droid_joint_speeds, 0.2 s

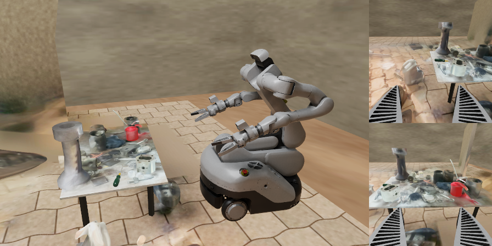R joints -127 3 8 -164 4 -17 6, 343 -259 225, 94 0 -35, 1 -100 2, 119. L joints 128 -4 -9 -164 -6 17 -6, 332 259 213, 93 0 -38, 0 -100 2, 119. Base. Camera 757 1567 863, -17 -92 -34, -98 19 0

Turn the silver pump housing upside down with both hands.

[0.00, 0.00, 0.00, 0.00, 0.00, 0.00, 0.00, 0.01, 0.00, 0.00, 0.00, 0.00, 0.00, 0.00, 0.00, 0.01, 0.035, 0.035, -0.03]
